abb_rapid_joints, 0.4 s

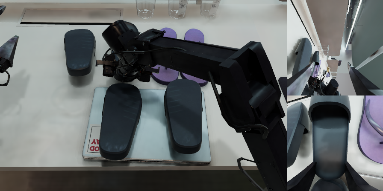R joints 42 134 111 -35 14 42, 451 60 53, 52 18 -84, -1 -98 -21, 63. L joints 19 88 41 48 42 -90, 438 333 236, 93 -38 -1, 1 0 100, 88. Camera -119 12 674, 62 -1 -79, 0 -100 1
T_ROB_R: MoveAbsJ [41.9,133.6,111.2,-35.1,14.5,41.9], vmax, fine, tool0;
T_ROB_R: g_MoveTo 63.2;
T_ROB_L: MoveAbsJ [18.7,87.6,40.8,48.1,41.8,-90.3], vmax, fine, tool0;
T_ROB_L: g_MoveTo 87.7;

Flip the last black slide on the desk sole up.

T_ROB_R: MoveAbsJ [38.5,120.2,94.7,-17.8,1.5,48.5], vmax, fine, tool0;
T_ROB_R: g_MoveTo 22.9;
T_ROB_L: g_MoveTo 87.8;
